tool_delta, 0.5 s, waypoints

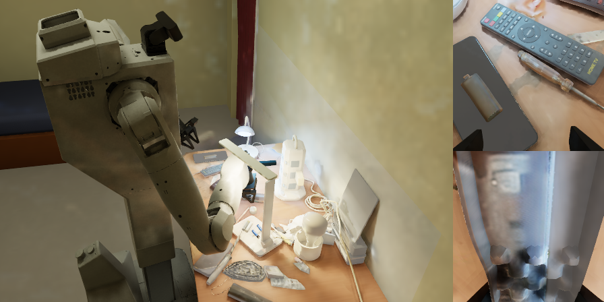R 111 1126 1290, 24 97 -4, 16 0 99, 46. L -154 1031 1566, 64 72 -26, -39 1 -92, 57. Camera 1141, 0 56 83, 100 0 0

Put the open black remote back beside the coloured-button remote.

R497501491500500499488 L500500500500500500501
